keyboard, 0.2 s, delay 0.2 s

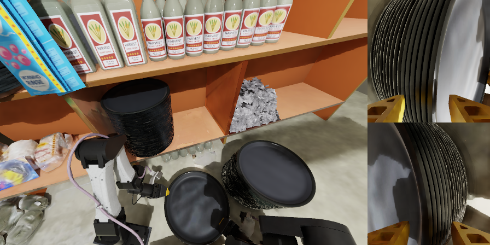R 134 732 84, -29 78 55, 66 58 -48, 39. L -157 735 227, 79 61 2, 60 -78 -16, 39. Camera 865, -5 69 72, 100 8 0

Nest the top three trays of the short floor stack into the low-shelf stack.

R> x1 L> x1
